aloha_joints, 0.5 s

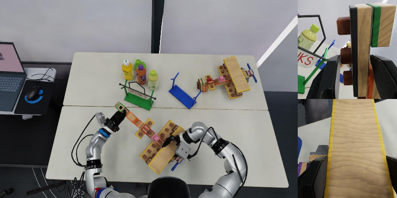R joints -76 -54 64 6 33 -31 75, 220 -24 174, -36 67 -65, 51 73 46, 63. L joints -30 49 4 18 -83 28 -38, 383 186 219, 75 -63 18, -58 -51 64, 32. Camera 41 49 1048, 44 2 -90, 2 -100 -2
[-0.532, 0.857, 0.072, 0.317, -1.443, 0.494, -0.671, 0.39, -1.320, -0.943, 1.111, 0.107, 0.573, -0.549, 1.317, 0.77]

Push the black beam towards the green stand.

[-0.463, 0.874, 0.087, 0.154, -1.319, 0.347, -0.646, 0.38, -1.320, -0.943, 1.111, 0.108, 0.573, -0.547, 1.318, 0.59]
